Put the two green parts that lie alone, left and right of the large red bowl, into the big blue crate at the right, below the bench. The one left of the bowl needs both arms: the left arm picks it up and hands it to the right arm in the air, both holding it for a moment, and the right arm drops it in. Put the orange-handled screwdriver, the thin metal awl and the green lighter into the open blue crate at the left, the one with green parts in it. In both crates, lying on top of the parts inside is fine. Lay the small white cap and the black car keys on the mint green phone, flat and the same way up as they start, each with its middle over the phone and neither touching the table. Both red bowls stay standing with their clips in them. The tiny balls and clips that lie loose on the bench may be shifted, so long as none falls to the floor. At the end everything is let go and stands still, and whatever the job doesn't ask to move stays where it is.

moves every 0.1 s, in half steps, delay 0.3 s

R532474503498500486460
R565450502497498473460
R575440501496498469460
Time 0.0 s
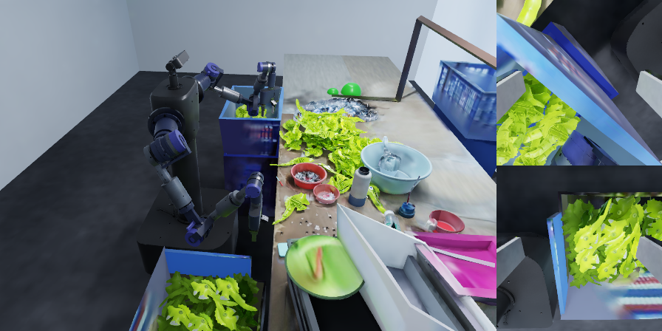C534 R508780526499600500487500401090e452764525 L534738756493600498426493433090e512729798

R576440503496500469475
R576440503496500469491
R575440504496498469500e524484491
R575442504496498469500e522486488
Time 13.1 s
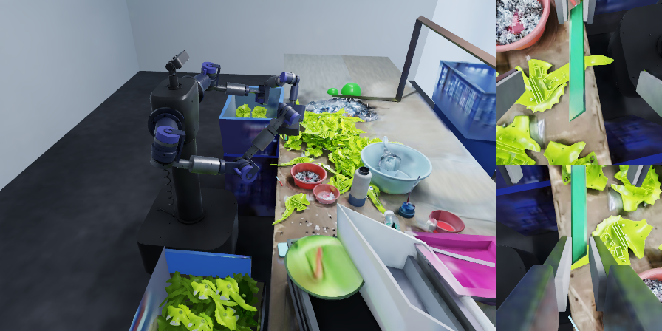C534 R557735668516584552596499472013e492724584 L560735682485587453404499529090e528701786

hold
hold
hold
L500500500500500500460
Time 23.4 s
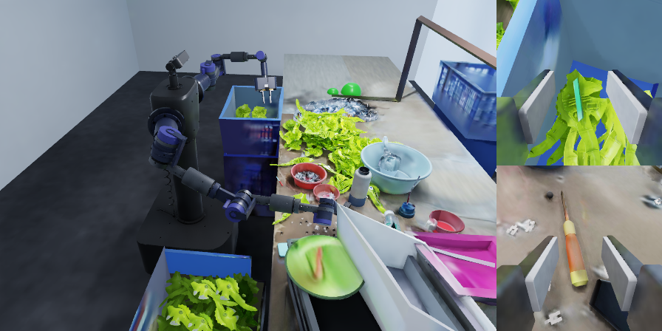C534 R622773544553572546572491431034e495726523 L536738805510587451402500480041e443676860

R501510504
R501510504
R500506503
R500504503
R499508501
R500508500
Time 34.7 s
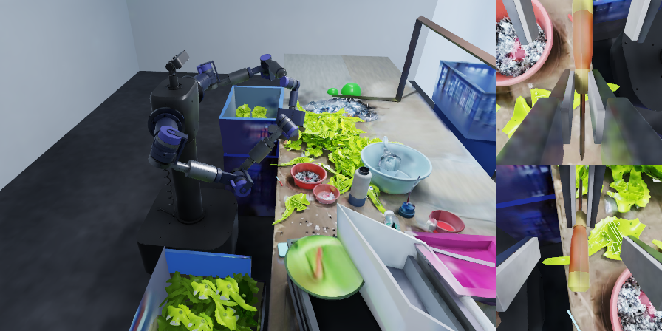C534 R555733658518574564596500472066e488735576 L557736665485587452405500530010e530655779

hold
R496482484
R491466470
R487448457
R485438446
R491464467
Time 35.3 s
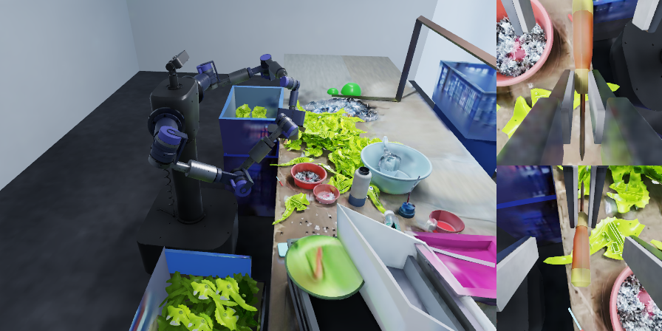C534 R554730656518574564596500472067e488735575 L557736665485587452405500530010e530655779

R499492493
hold
hold
L500498511501502499491e498498507
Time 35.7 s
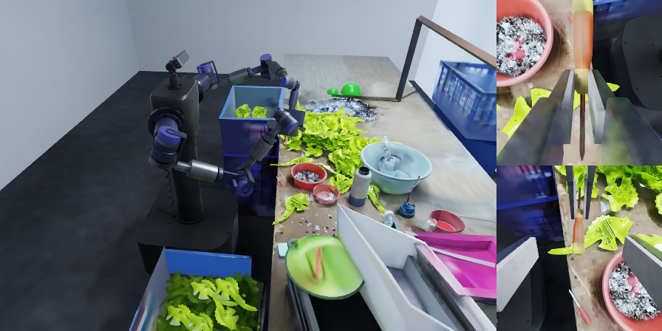C534 R552720648519574565596500472067e492731573 L557736665485587452405500530010e530655780

L504496543503506497491e493498528
L507494584504512496491e488498555
L504492622507516496491e479500580
L497488653510520496491e469504599
L486488676510526496491e458508613
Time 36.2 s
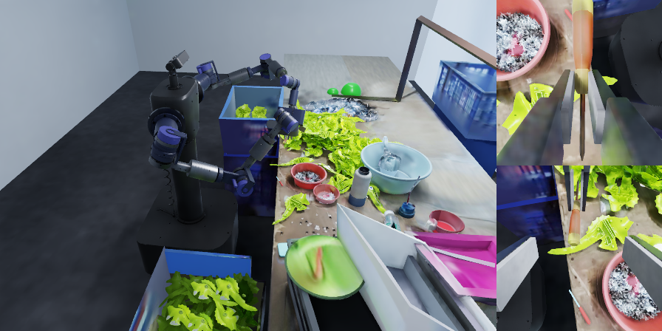C534 R552720648519574564596500472067e492731573 L557735671484587454406501533010e529655784

L474486693507528499491e443512624
L457488704506530500491e430520630
L440490706504534502491e417530629
L425492701503534503491e408538621
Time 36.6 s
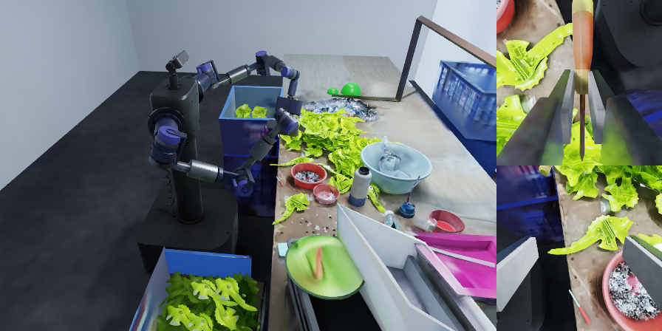C534 R552720648519574564596500472067e492731573 L555733706479591464414500551010e521656805

L412494688500534506491e401544611
L403498675495534507491e397550598
L400502651495532507491e398552584
L400504631494528508491e404552567
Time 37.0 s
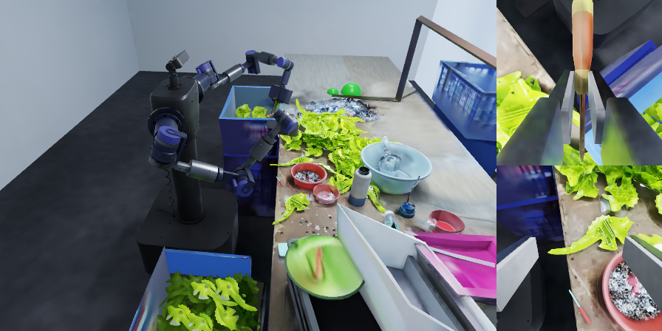C534 R552720648519574564596500472067e492731573 L540731749469591473431498572010e504663831

L410504606493524507491e413548551
L425504581493520504491e426542538
L441506557496516504491e447530525
L466504531497508503491e471518513
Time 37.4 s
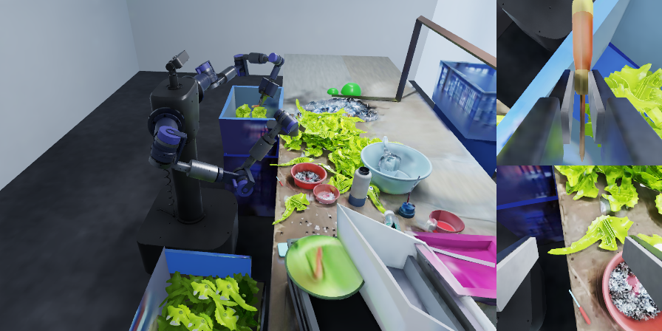C534 R552721648519574564596500472067e492731573 L519731780458588478451498587010e484673848

L488500511e488510505
hold
hold
hold
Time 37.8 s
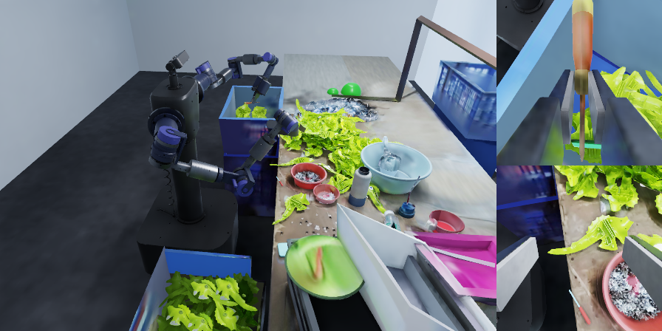C534 R552721648519574564596500472067e492731573 L509732791454587480460500592010e474679853

hold
L503514503e499500501
L508548512494498503491e490504504
L509592530493496504491e480508508
L502628552496496504491e470506512
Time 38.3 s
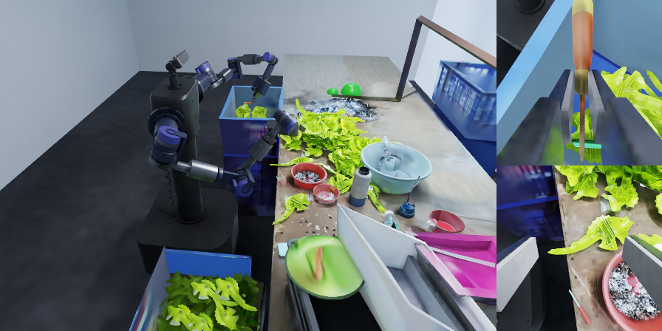C534 R552721648519574564596500472067e492731573 L509732791454587480460500592010e473679853

L490648577e464502511
L472650599503498500491e460498513
L458636610507500502491e461494511
L457604600508502500491e473492509
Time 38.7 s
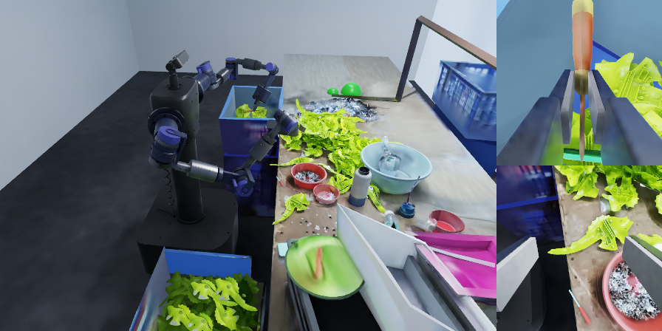C534 R552721648519574564596500472067e492731573 L510754799453585475459504591010e469680855

L466562567506502500491e480492505
L484522523e493496501
L496504504
hold
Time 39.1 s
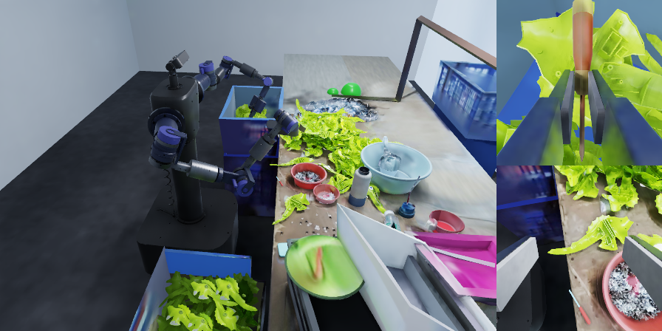C534 R552721648519574564596500472067e492731573 L503780820453586479460500592010e462680857

hold
hold
L500498500500500500517
L500496500500500500517
L500486500500500500507
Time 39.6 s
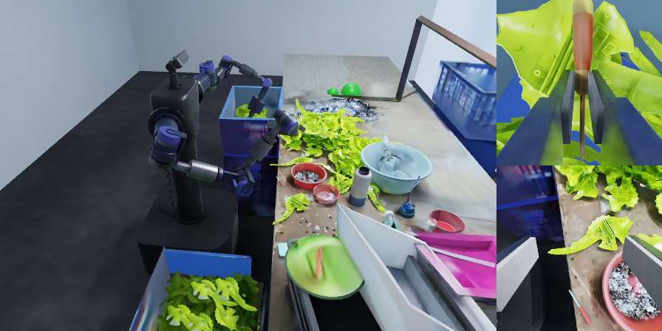C534 R552721648519574564596500472067e492731573 L502781822453586480461500592010e461679857

L500478500
L500458500
L501438499
L501428499
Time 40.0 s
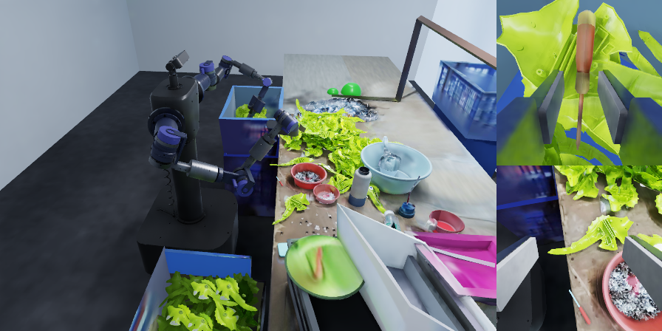C534 R552721648519574564596500472067e492731573 L502780822454586480460500592026e460679857

L501424501
L501424501
L500424500
L501424499
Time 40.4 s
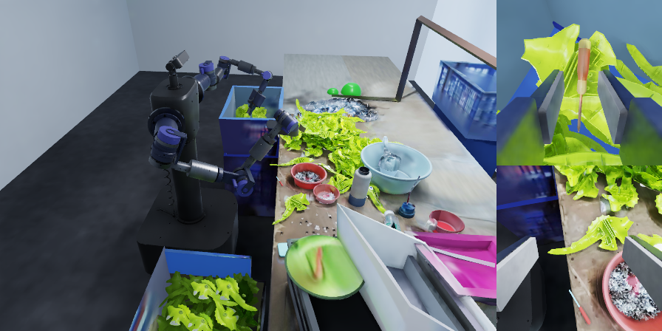C534 R552721648519574564596500472067e492731573 L502766822454586480460500592026e457680858

L500424500
L501458501
L503490500
hold
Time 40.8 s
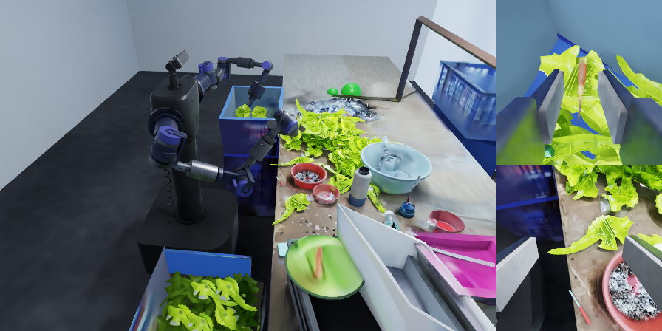C534 R552721648519574564596500472067e492731573 L502750822453586480460500592026e455681858

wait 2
R522508488500508503500e502502493
R575530452500532508500e507502475
R641560396498560515500e510502452
R689590333496582520500e514500433
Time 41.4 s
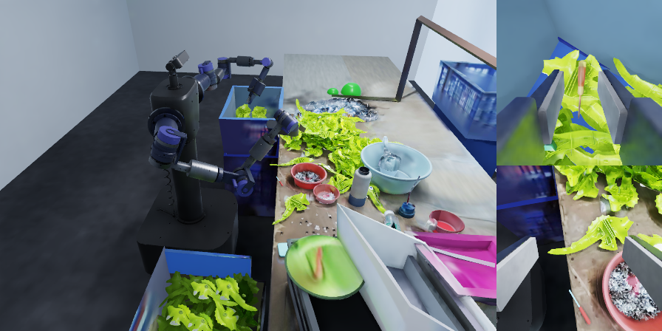C534 R552721648519574564596500471067e492732572 L502746822453586480461500592026e455681858

R708614269495598521500e516498417
R698628210492606518500e512496407
R607576316494562508500e505498444
R583574298491560505500e504498442
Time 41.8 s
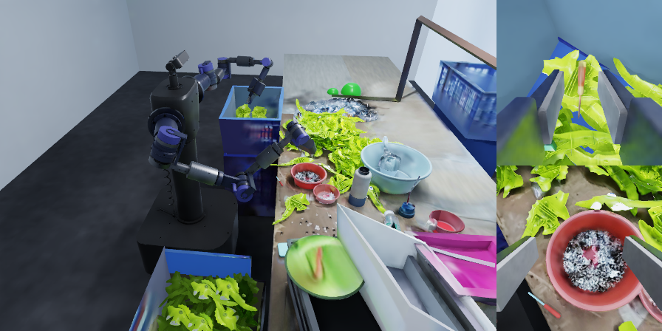C534 R585736621538579548569511428067e494732562 L502746822453586480461500592026e455681858

R598606199488586505500e502494419
R550566298491552503500e501496445
R527552314492546500500e498494450
R525568259489562500500e498490439
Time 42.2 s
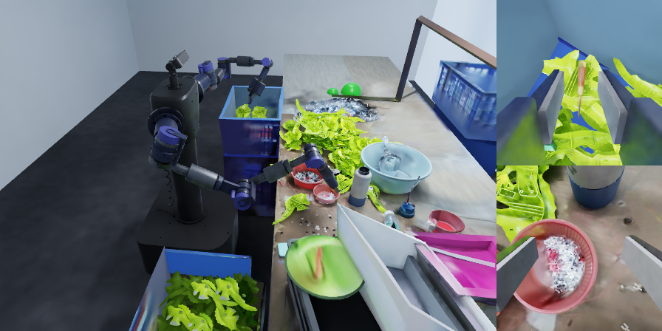C534 R613757570552584516514510402067e495731547 L502746822453586480461500592026e455681858

R506560274487552501500e497490440
R498532368492528500500e497494465
R499512452496510498500e499498487
R500502492
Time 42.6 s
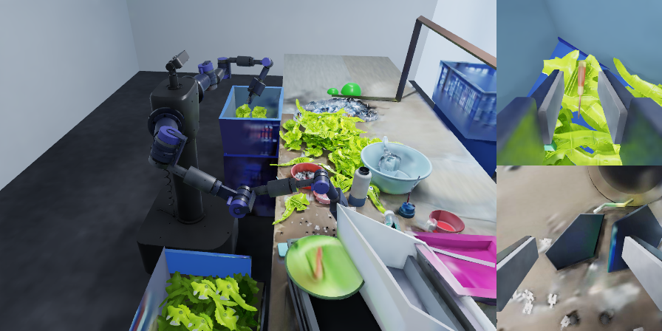C534 R620772521552584487472502404067e495730534 L502746822453586480461500592026e455681858

hold
hold
hold
R499504499501504501500
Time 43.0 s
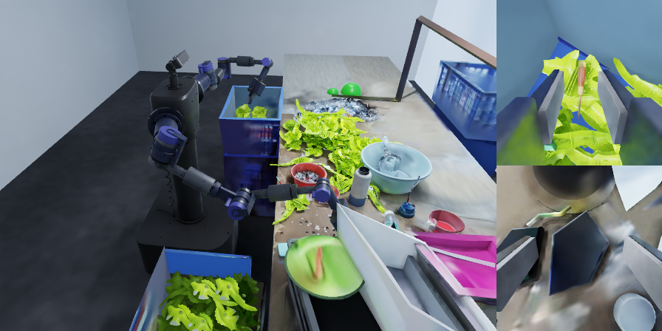C534 R620774509551584480464500407067e495729530 L502746822453586480461500592026e455681858

R496508498501508501500
R496508498500506500500
R499508499
R500510500
R500508500
R500506500
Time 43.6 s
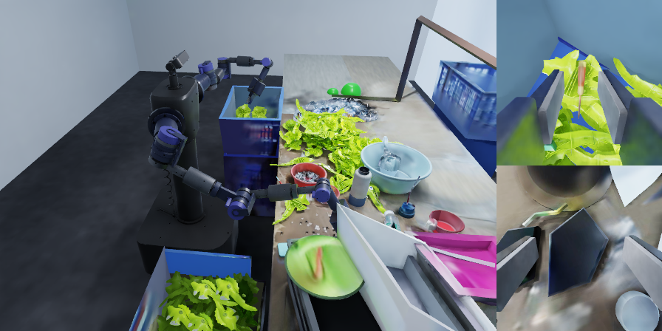C534 R619775509550584479460501408067e495729531 L502746822453586480461500592026e455681858

R500506500
R500506500
R500506500
R499506499
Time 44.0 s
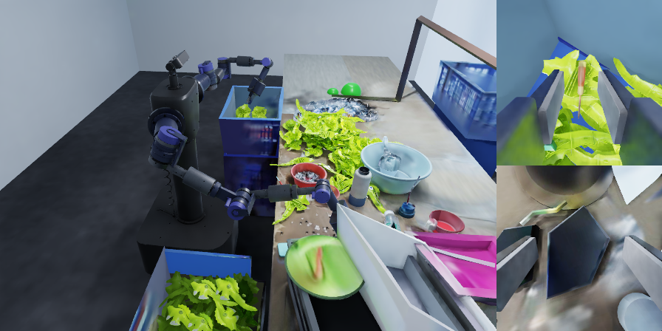C534 R619777509550584479460501408067e494730531 L502746822453586480461500592026e455681858

R499504499
R500504500e500502511
R500504500e501500513
R499506501
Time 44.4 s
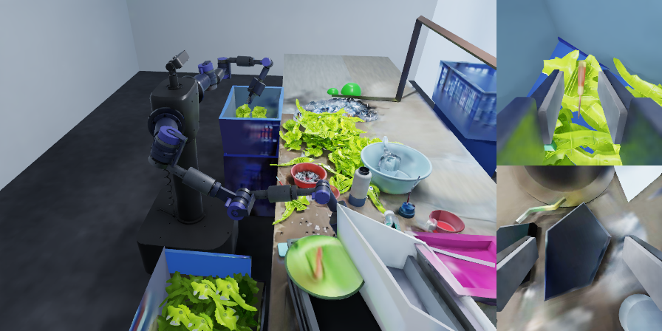C534 R619778509550584479460500408067e494730531 L502746822453586480461500592026e455681858

R500506500
R500506500
R500506500
R500504500
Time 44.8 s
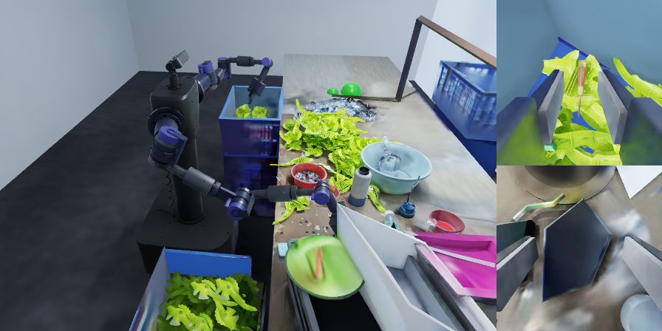C534 R619779509550584478460500408067e494731532 L502746822453586480461500592026e455681858

hold
hold
hold
hold
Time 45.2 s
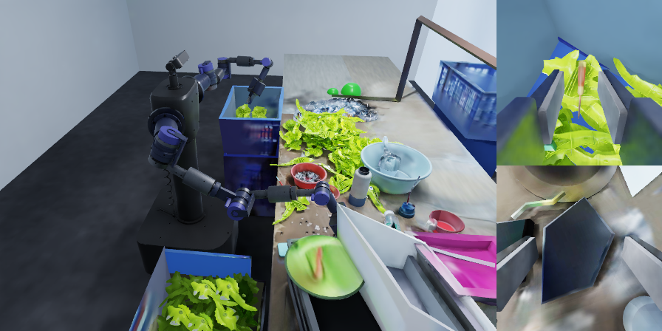C534 R619780509550584478460500408067e494731532 L502746822453586480461500592026e455681858

R500500500500500500460
R500502500500500500460
R500500500500500500460
R500500500500500500460
R500500500500500500460
R500490500
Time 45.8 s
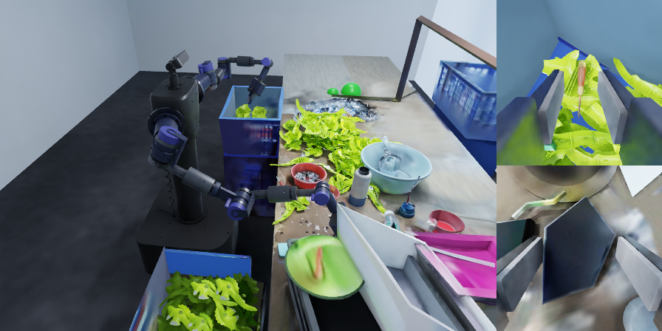C534 R619780509550584478460500408057e494731532 L502746822453586480461500592026e455681858

R500482500
R500470500
R500460500
R501454499
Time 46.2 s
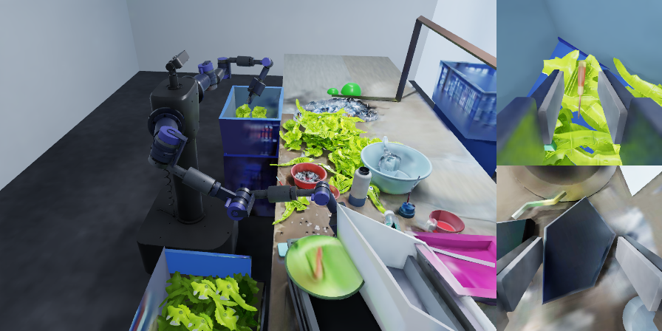C534 R619779509550584478460500408057e494731533 L502746822453586480461500592026e455681858

R501450499
R465440492500496500490
R427432483500492500490
R452462487
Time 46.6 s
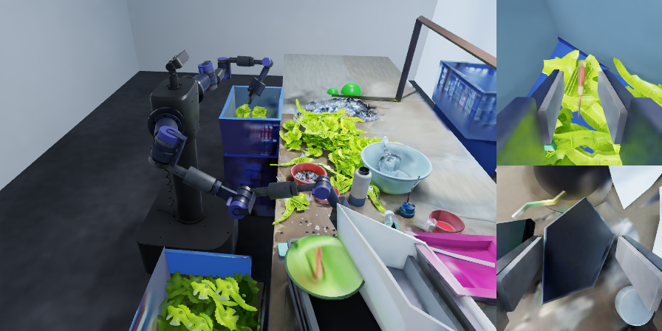C534 R619771510550584479460500408057e495729532 L502746822453586480461500592026e455681858

R489496497
hold
hold
hold
